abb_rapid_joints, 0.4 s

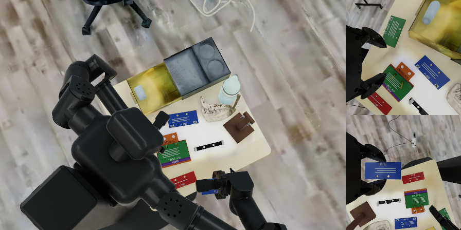R joints -98 -78 149 -126 25 4 45, 187 -302 119, -11 9 -99, 63 77 0, 64. L joints -36 34 -106 -117 116 -19 78, 123 34 56, 0 0 -100, 17 -99 0, 92. Camera 9 -213 1981, 14 14 -98, 69 -72 0
T_ROB_R: MoveAbsJ [-97.6,-78.0,149.3,-125.8,25.2,4.0,45.0], vmax, fine, tool0;
T_ROB_R: g_MoveTo 63.8;
T_ROB_L: MoveAbsJ [-36.1,33.8,-105.9,-117.4,116.0,-18.9,78.1], vmax, fine, tool0;
T_ROB_L: g_MoveTo 91.7;

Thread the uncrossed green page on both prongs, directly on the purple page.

T_ROB_R: MoveAbsJ [-97.4,-77.6,149.2,-125.9,25.1,4.2,44.9], vmax, fine, tool0;
T_ROB_R: g_MoveTo 51.9;
T_ROB_L: MoveAbsJ [-30.3,37.3,-103.6,-119.0,114.1,-30.1,77.0], vmax, fine, tool0;
T_ROB_L: g_MoveTo 91.8;
